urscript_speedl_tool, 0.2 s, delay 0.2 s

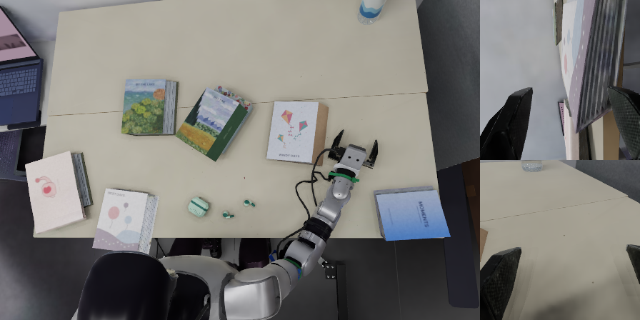R 200 835 216, 39 21 90, 92 -5 -38, 82. L -494 826 -108, 16 9 98, -12 99 -7, 58. Camera 870, -15 97 19, 99 15 0

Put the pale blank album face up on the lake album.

speedl(in_tool([0.000, 0.000, 0.000, 0.00, 0.00, 0.00]), a=5) # right
rq_move(0) # right
speedl(in_tool([0.005, 0.028, 0.005, -0.05, 0.00, -0.01]), a=5) # left
rq_move(74) # left
